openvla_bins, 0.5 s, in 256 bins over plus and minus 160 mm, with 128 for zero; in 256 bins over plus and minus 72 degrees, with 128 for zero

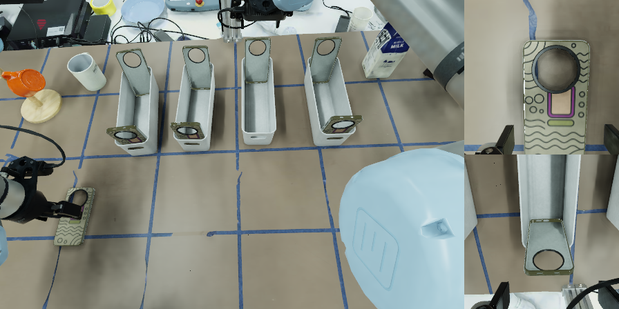R 72 -334 655, 4 18 98, -100 1 4, 87. L -439 163 659, 5 42 91, 100 -4 -3, 88. Camera 693, -5 -41 -91

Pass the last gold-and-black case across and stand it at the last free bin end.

129 135 123 126 128 134 255 129 138 149 128 129 130 255
